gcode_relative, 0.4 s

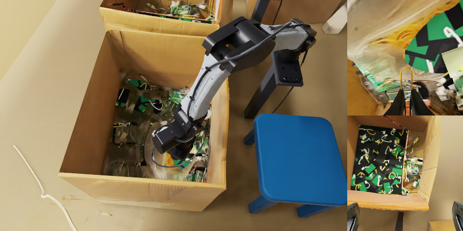R 275 -252 729, 46 2 -89, 0 -100 -2, 98. L 329 507 210, 3 18 -98, -42 -89 -18, 8. Camera 335 753 1014, 3 -45 -89, -100 -8 0

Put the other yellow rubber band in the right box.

T2 G91 G1 X-0.3 Y-0.7 Z-0.7 A0.0 B0.0 C0.0 S3.5
